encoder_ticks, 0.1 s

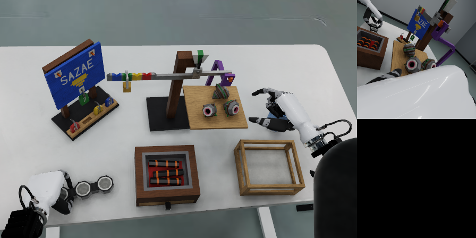R joints 29 -36 34 84 -88 -29 6, 472 -122 134, 24 96 -17, 87 -13 47, 56, tips -45 113 187, -44 185 202, -49 123 148, -68 130 137, -88 137 128. L joints -10 63 -23 -99 90 29 14, 308 342 -21, 16 -56 -81, 98 18 8, 21, tips 36 114 189, 39 173 200, 43 125 148, 65 130 140, 85 134 133. Camera 21 201 850, 50 -15 -86, -7 -99 13
2378,1640,2438,3005,1045,1714,2118,56,-45,113,187,-44,185,202,-49,123,148,-68,130,137,-88,137,128,1936,2767,1789,920,3069,2378,2212,21,36,114,189,39,173,200,43,125,148,65,130,140,85,134,133

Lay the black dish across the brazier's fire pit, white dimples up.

2378,1640,2438,3005,1045,1714,2118,59,-45,113,187,-44,185,202,-49,123,148,-68,130,137,-88,137,128,1932,2822,1775,863,3049,2366,2221,0,36,114,189,39,172,200,43,125,148,65,130,140,85,134,133
